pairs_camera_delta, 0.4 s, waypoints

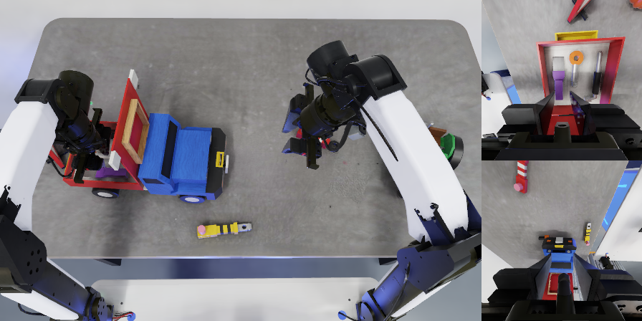R 90 -40 671, -42 33 84, -6 92 -39, 40. L -308 -3 762, 0 40 91, 9 -91 40, 29. Camera 835, 1 -41 -91

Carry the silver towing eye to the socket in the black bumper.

R: position x=+0 y=+0 z=+0 rotation rx=+0.0 ry=+0.1 rz=+0.0 grip=-1 | L: position x=-29 y=-38 z=+4 rotation rx=-0.1 ry=-0.1 rz=+0.9 grip=-1
